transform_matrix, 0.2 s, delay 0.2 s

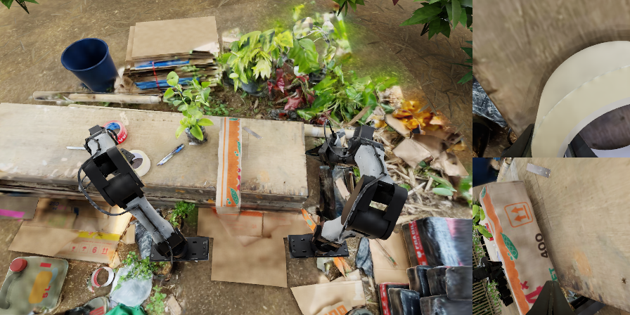R 310 -233 151, 42 71 -56, -31 -47 -83, 0. L 307 488 38, 2 6 -100, 86 -51 -1, 19. Camera -125 41 951, 47 0 -88, -2 -100 -1
right matrix: 0.853 -0.309 0.421 0.310 -0.521 -0.470 0.712 -0.233 -0.022 -0.827 -0.562 0.151; gripper: 0.000
left matrix: 0.514 0.857 0.023 0.307 0.856 -0.515 0.056 0.488 0.059 -0.009 -0.998 0.038; gripper: 0.019

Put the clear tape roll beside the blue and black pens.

right matrix: 0.853 -0.308 0.421 0.310 -0.521 -0.471 0.712 -0.233 -0.021 -0.827 -0.562 0.150
left matrix: 0.523 0.843 0.126 0.313 0.837 -0.536 0.112 0.477 0.162 0.047 -0.986 0.068; gripper: 0.006
